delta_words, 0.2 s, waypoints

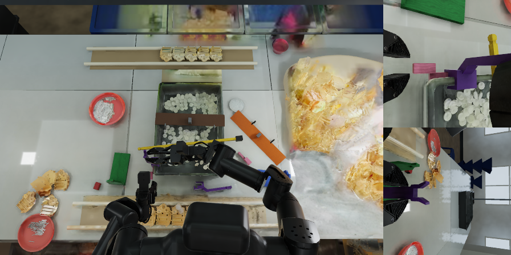R -189 1191 300, -97 23 0, 0 1 100, 20. L -200 1313 195, -4 86 51, 100 4 0, 25. Camera 1389, 0 94 35, 100 0 0

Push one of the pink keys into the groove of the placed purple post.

R down 1 tipaway 0 close 20 L left 9 down 5 away 1 tipaway 0 open 1
